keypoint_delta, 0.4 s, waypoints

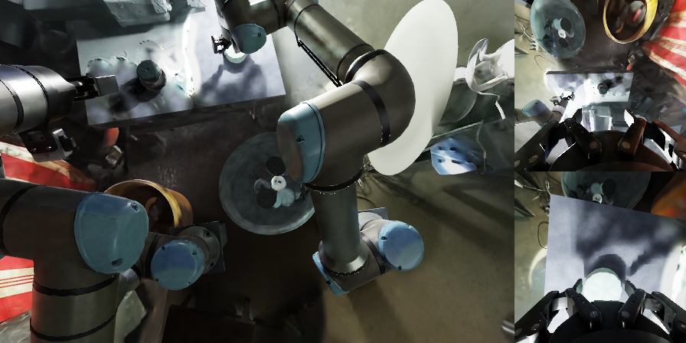R -71 873 521, 0 100 0, -95 0 -32, 88. L -309 468 212, -7 87 49, -99 0 -14, 87. Camera 1369, 0 99 12, 100 0 0

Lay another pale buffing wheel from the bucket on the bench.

R524368414499500501499500501
